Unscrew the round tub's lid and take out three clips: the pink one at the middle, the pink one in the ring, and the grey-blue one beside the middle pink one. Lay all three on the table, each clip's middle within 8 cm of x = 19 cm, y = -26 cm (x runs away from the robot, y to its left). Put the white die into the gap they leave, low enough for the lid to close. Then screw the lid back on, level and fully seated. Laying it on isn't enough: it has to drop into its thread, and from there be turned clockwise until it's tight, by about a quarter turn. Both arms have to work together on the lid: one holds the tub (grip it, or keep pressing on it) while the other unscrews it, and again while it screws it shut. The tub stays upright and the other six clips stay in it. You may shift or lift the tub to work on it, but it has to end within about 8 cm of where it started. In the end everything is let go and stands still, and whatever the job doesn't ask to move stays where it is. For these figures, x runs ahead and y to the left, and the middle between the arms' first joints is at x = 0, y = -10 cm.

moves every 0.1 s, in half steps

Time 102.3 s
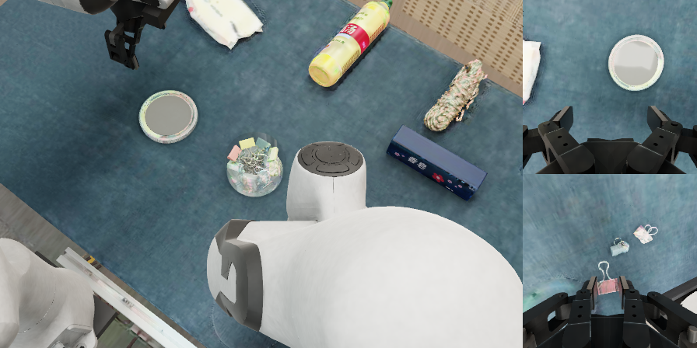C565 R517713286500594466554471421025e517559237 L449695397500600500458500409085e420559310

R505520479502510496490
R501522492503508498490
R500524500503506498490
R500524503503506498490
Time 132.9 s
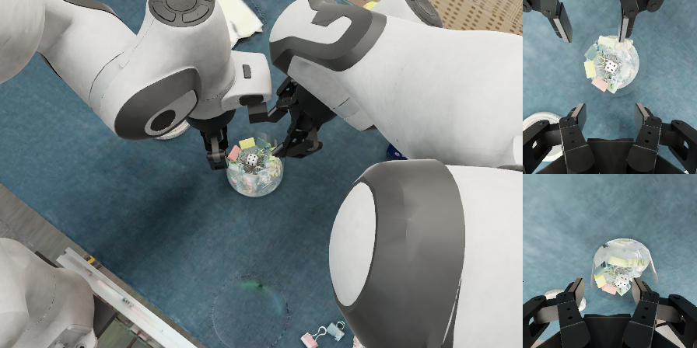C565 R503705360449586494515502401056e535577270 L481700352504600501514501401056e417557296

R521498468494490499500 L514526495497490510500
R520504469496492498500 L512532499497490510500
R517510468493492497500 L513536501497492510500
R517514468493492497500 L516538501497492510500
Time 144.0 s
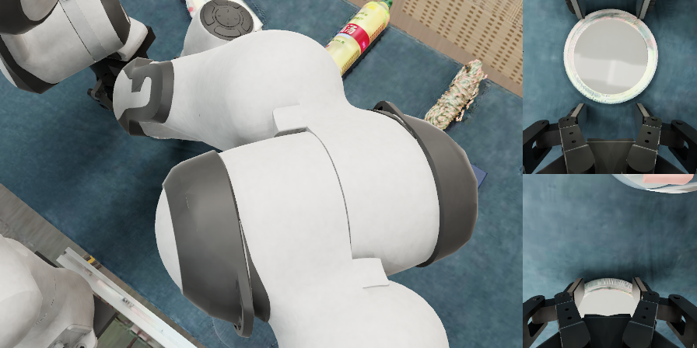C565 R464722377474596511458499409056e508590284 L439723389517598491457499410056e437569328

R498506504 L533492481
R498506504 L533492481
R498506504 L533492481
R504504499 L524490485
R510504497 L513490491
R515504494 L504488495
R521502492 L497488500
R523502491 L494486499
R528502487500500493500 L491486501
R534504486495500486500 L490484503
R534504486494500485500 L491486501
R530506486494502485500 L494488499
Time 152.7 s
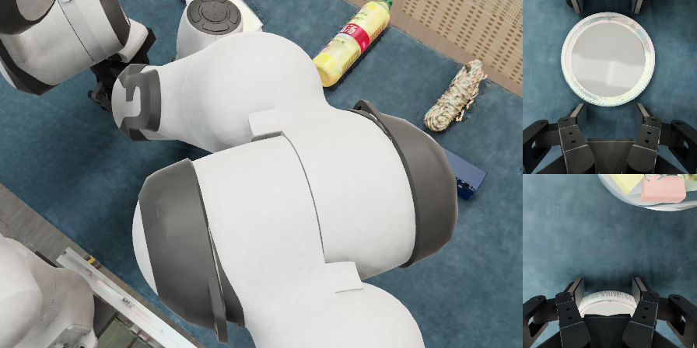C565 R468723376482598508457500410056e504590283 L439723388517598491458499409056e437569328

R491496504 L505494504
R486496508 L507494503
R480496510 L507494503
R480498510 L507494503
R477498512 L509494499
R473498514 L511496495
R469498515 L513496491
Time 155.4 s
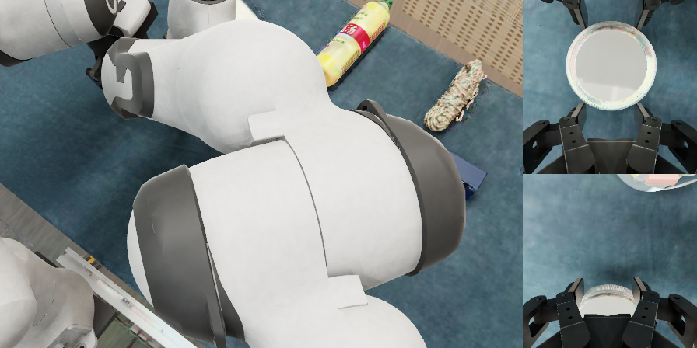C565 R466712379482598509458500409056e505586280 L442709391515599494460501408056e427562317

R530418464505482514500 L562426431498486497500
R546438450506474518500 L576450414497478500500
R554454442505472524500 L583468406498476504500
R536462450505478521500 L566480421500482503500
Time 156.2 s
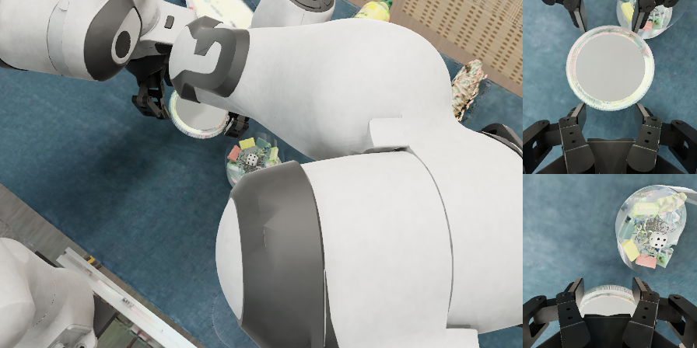C565 R486707370469595505482499402056e520578274 L460701374512599497484499401056e416558303

R526466454505476521500 L558496434503480510500
R517464461504480519500 L548496444503484508500
R523464459504478519500 L554494442503482508500
R524464458502474520500 L556496438503480508500
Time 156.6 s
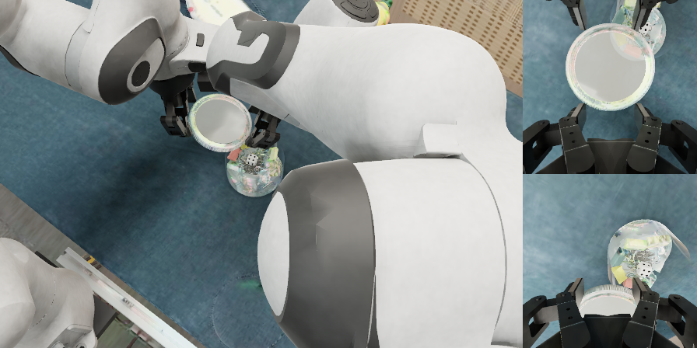C565 R495708365462593501494499400056e526577272 L468702366508600498497498400056e418557301

R512464462504478519500 L546496447503484508500
R515468462502480520500 L549496448503484508500
R513470464502480520500 L548496451503484508500
R510470463501480519500 L545498453503484508500
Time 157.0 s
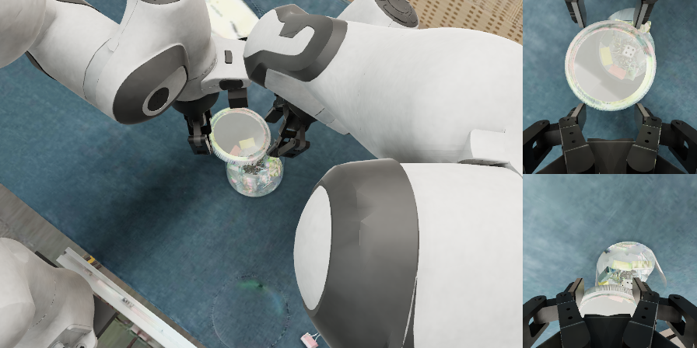C565 R502708360457590496506498400056e531577271 L476702359505600499509499400056e420557299

R508472467503482518500 L541498458501488509500
R500474473502486516500 L536500467501490509500
R494474477502488516500 L527500476501492509500
R487474482502490513500 L521500485502496506500
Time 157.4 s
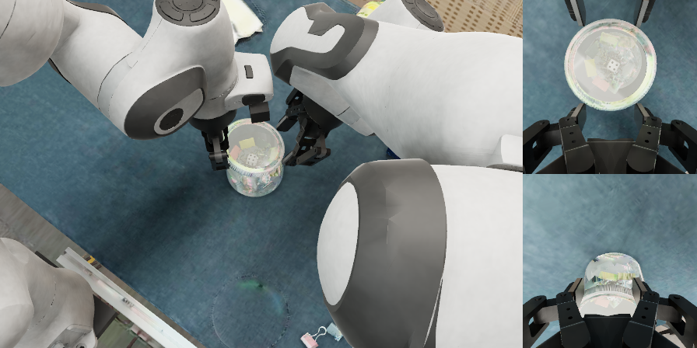C565 R507708357454588492514498401056e534577270 L481702353503600499517499401056e421557298

R484480487502494513500 L517506493502500506500
R481486491503496510500 L513512498
R480490492503496510500 L513516501502502506500
R480496492503496510500 L513522501502502506500
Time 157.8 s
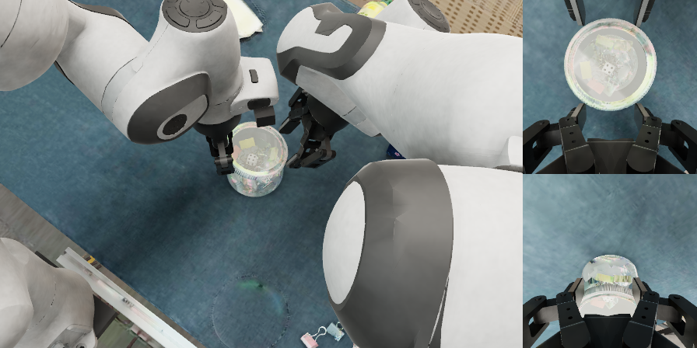C565 R508708356453588491516498401056e534577270 L482703351502600499519499402056e422557298

R481500491501496512500 L513526501502502506500
R481498494501498512500 L514524502
R482494496503498510500 L513520508
R479490498503500510500 L513514511502504503500
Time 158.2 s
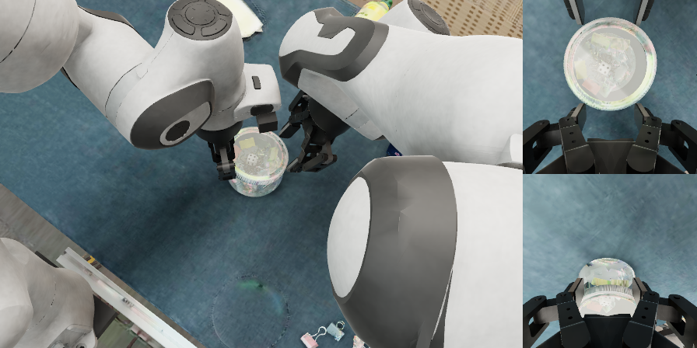C565 R509710355453587490518498402056e535578271 L482704350501600499520499402056e423558299

R480486500503500510500 L512510513
R478484501501500509500 L512508513
R478484501501500509500 L512508513
R478484501501500509500 L511508512
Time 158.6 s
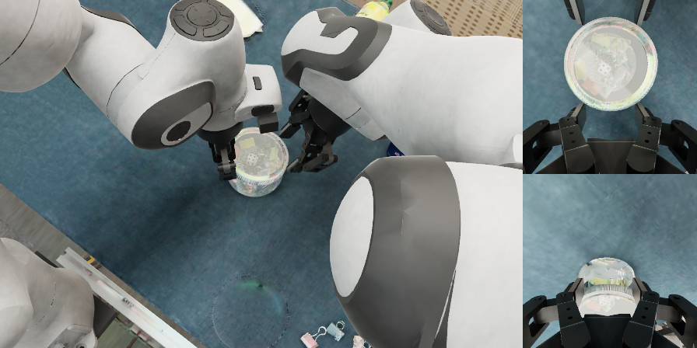C565 R509710355452587490518499402056e535578271 L483705350500600499520499402056e424558299

R478486501502500506500 L511508512
R478488501 L511506512
R478488501 L511504512
R478488501 L511504512
R480488500 L512504513
R478486503 L510508515
R477484506 L510512517
R476484507 L508516521
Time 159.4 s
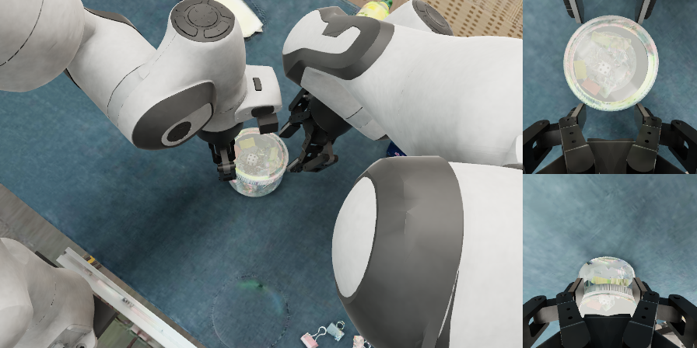C565 R509709355451587490519499402056e536578271 L482706350500600498520498402056e425558300

R475482510 L506520523
R475482510 L508516521503506500500
R477484509 L510512520503506500500
R477486506 L511508519503506500500
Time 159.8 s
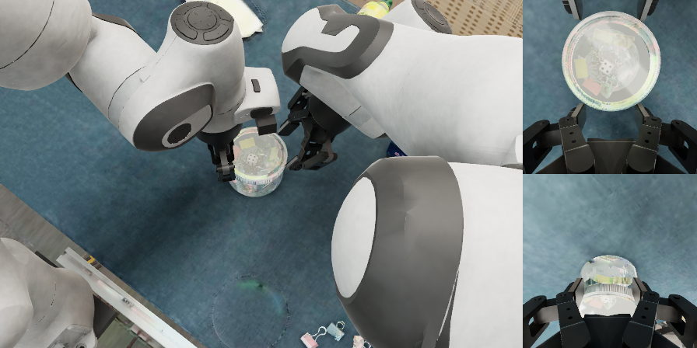C565 R508709356451587490519500402056e536578271 L482707350500600498521498402056e426558301

R477486506 L513504518503506500500
R479486505 L513502518503506500500
R479486505 L513502518504506499500
R478488503 L513502518504506499500
R478488503 L513502518503506500500
R476492507 L510508520503506500500
R473494510 L508512521503506500500
R473502510 L509520523503506500500
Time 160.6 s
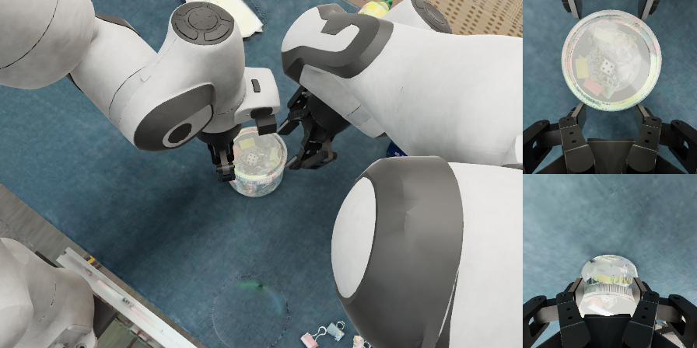C565 R508709356451587491519500402056e536578271 L482708351499600498521498402056e427558302

R474510509 L509526523504508499500
R476512507 L511522522504508499500
R477516509 L511520522504508499500
R477518509 L512518521503508500500
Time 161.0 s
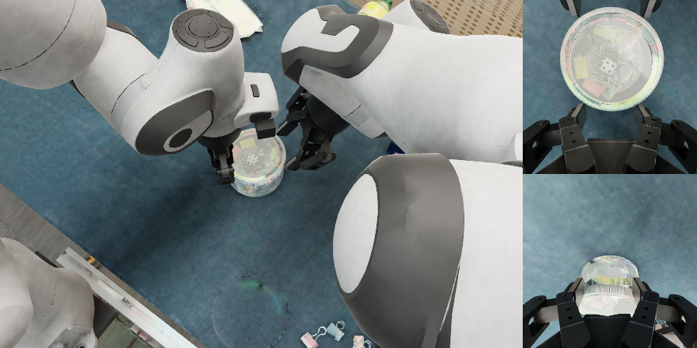C565 R507710356450586490519499402056e536579272 L481711351499600498521499402056e430559304

R479518508 L512514521502508499500
R481516508 L515510521503508498500
R484516509 L518510522503508498500
R487518509 L522508521503508498500
R491520511 L525508521503508498500
R491520511 L525508521503508498500
R491520511 L525508521503508498500
R490518510 L525508521503508498500
R490518510 L522508521503508498500
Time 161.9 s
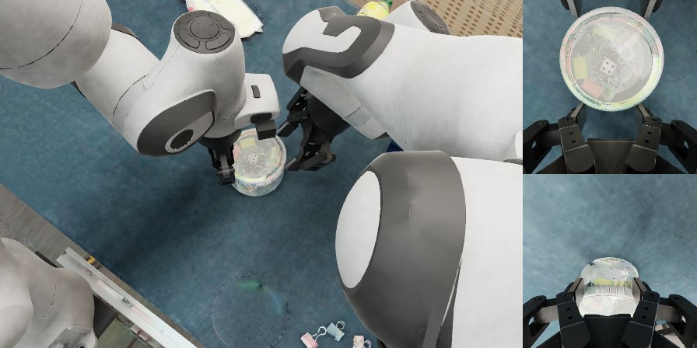C565 R508711356450586490518499402056e536580272 L481712351499600499521499402056e431559305

R489518508 L522508521502508499500
R489518508 L522508521502508499500
R487516509 L521508519502508499500
R486512508 L521508519502506499500
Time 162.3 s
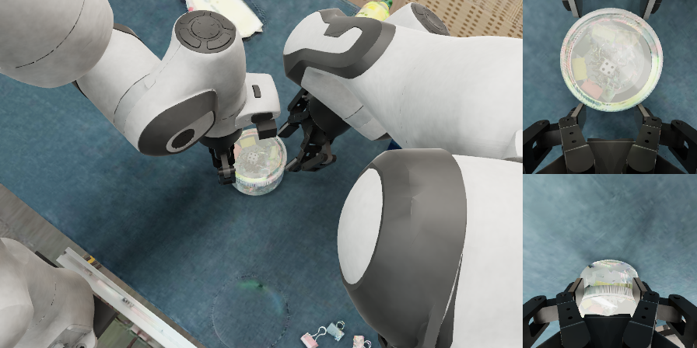C565 R508712356450586490518499402056e537580273 L482712351499600499521499402056e431560305

R486510508 L520506518502506499500
R486508508 L520506518503506498500
R486508508 L520506518503506498500
R500508507501504502524 L503506515503506500524
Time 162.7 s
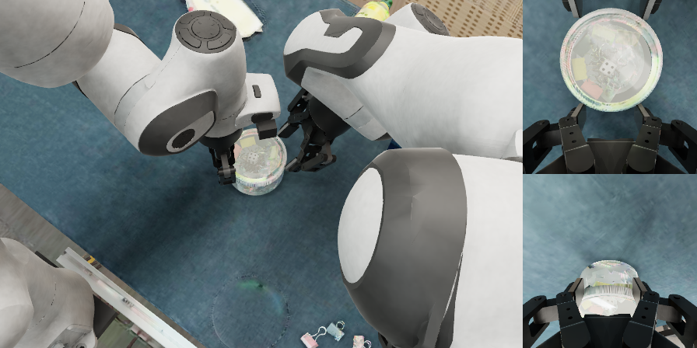C565 R508712356450586490518499402056e537580273 L482712351499600499521499402057e431560305

R514510510501506504524 L487506509503504500524
R514514502500518510524 L487510507502500503523
R517520493500528514511 L483514500500494507511
R516524484502536516500 L485516496498488511500
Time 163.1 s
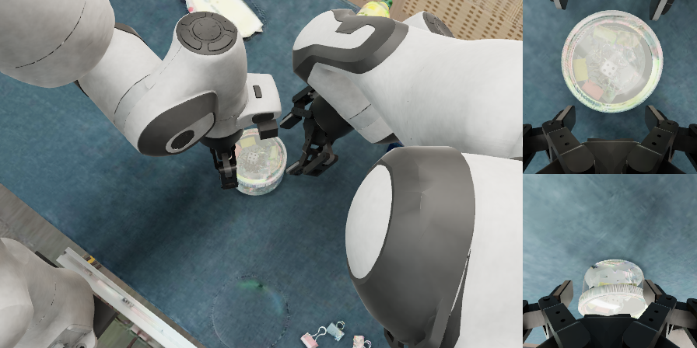C565 R508713357444583495508499400080e539581273 L482712351499600499523500403080e431560305

R515528472502540516500 L485518493498486514500
R509528464502540516500 L489518491496484515500
R507526461500538514500 L494516495496484515500
R506518467501528509500 L497514500497490512500
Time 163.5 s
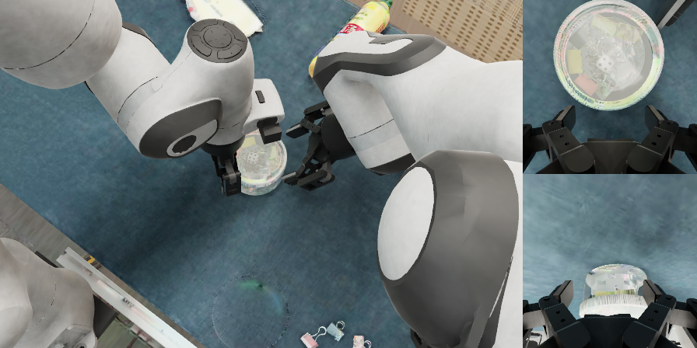C565 R508716355436576508488499401080e543581272 L481714349494600498531500405080e433560306

R506516471502524506500 L497512502497492512500
R506514474502524506500 L495512503497492512500
R506516474503524505500 L495512503497492512500
R509516474502518503500 L495512503497494510500
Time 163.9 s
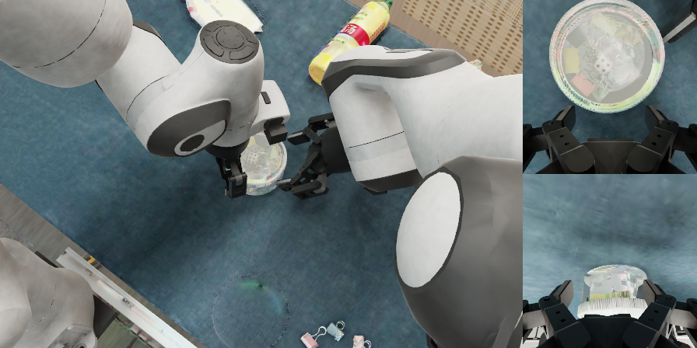C565 R507717353433572517475499403080e545581270 L482715348491599496536500407080e434561307

R507518473502518503500 L495512503497494510500
R507518475502520503500 L495512503495492511500
R508518477501516502500 L493510505497494510500
R509516479500508500500 L495508506499496508500
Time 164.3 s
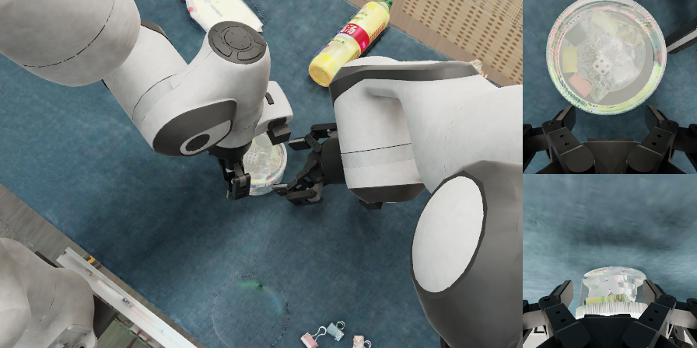C565 R506718352432570523467499406080e547581269 L482716347489599495540500408080e435561307

R512512482 L495506506499500506500
R512510486 L493506507499500506500
R512508486 L493506507499502506500
R510508486 L494504509
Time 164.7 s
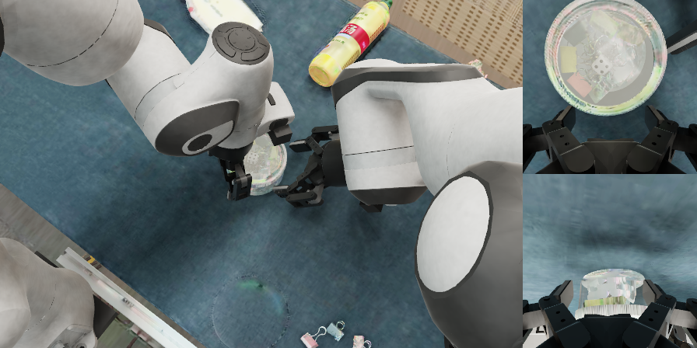C565 R507719351432570524466499406080e548582269 L482716347487599494540500408080e436561308

R510508486 L494504509
R506506488 L496502508
R504502492 L495502506
L495500503
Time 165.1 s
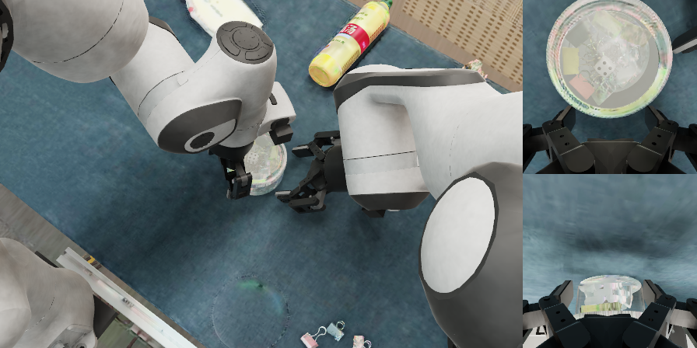C565 R508720350433570524466499406080e548582269 L481717348486599494539500408080e437562309

L497498502
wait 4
R488498504 L507498503
R477498506 L515498504
R475498506 L518498504
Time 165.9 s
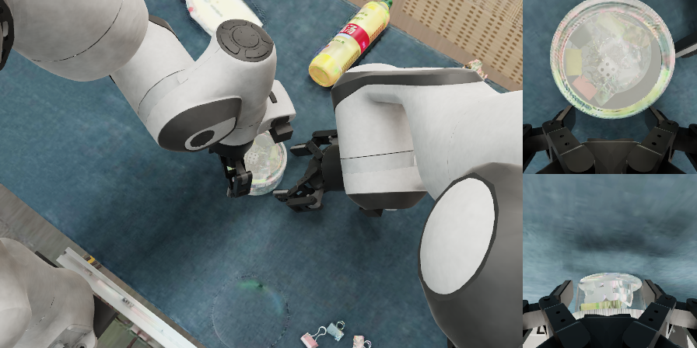C565 R506720350433570524465499406080e548582269 L482716349486599494540500408080e437562309

R476500505 L518502502
R480504502 L519504499
R481506501 L519508496
R481508501 L521510495
